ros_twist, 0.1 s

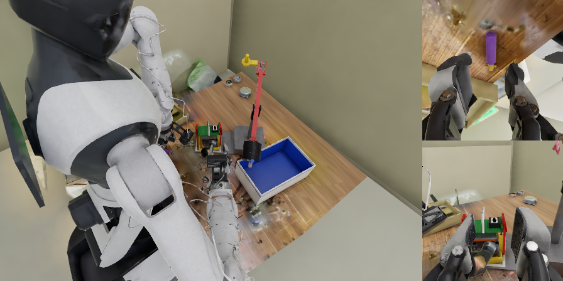R 298 -119 229, 55 80 24, 82 -57 0, 40. L 174 111 87, -3 5 -100, -85 -53 0, 33. Camera -6 -477 919, 35 47 -81, 80 -60 0

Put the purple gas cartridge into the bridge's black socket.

right_twist: {linear: {x: 0.000, y: 0.000, z: 0.000}, angular: {x: 0.00, y: 0.00, z: 0.00}}
right_gripper: {position: 0.042}
left_twist: {linear: {x: 0.004, y: -0.001, z: -0.002}, angular: {x: 0.00, y: 0.00, z: 0.00}}
left_gripper: {position: 0.034}
